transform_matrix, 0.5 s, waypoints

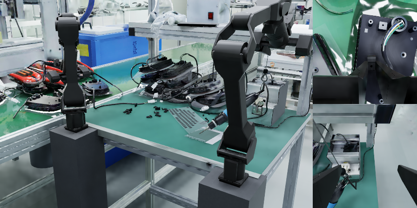R 349 -315 291, 78 -2 -62, -2 -100 0, 85. L 205 581 65, 11 34 -94, 95 -30 0, 9. Camera -777 -592 489, 78 54 -32, 57 -82 0
right matrix: 0.621 -0.022 0.783 0.349 -0.013 -1.000 -0.017 -0.315 0.784 0.000 -0.621 0.291; gripper: 0.085
left matrix: 0.278 0.955 0.105 0.205 0.894 -0.297 0.335 0.581 0.351 0.001 -0.936 0.065; gripper: 0.009

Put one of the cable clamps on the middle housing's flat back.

right matrix: 0.621 -0.022 0.784 0.349 -0.013 -1.000 -0.018 -0.315 0.784 0.001 -0.621 0.291
left matrix: 0.281 0.954 0.103 0.206 0.893 -0.299 0.337 0.582 0.352 -0.003 -0.936 0.056; gripper: 0.005
